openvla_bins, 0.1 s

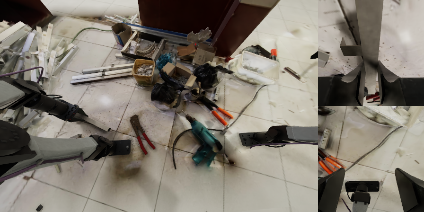R 594 -181 309, -4 -15 99, 100 -3 3, 87. L -407 60 481, -3 35 94, 40 -85 33, 20. Camera 526, 3 -35 -94

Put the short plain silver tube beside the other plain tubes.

128 128 128 128 128 128 255 131 117 132 129 124 121 0
